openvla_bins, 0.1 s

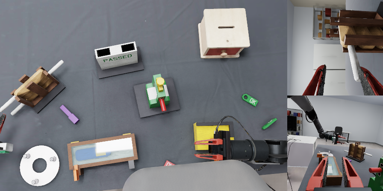R 158 150 695, -99 -3 -13, 2 -99 11, 27. L -460 65 791, 38 -88 28, -1 30 96, 41. Camera 921, 0 -22 -98

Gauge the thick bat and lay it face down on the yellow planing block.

128 128 128 128 128 128 70 126 127 133 132 125 124 109
